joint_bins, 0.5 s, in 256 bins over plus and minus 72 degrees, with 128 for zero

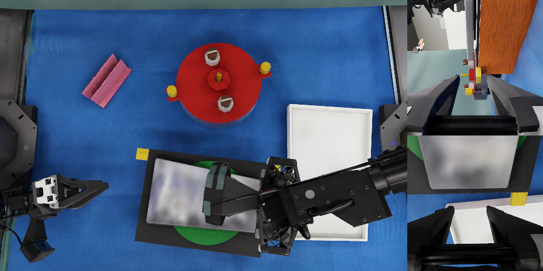R joints 19 10 16 0 64 24, -126 -115 122, 0 0 -100, 99 -13 0, 40. L joints -66 32 71 103 89 -103, -89 209 83, 18 -98 -1, 0 1 -100, 34. Camera -141 -7 792, 21 2 -98, 1 -100 -2

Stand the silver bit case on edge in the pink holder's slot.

128 133 129 128 121 129 149 128 128 128 128 128 128 125
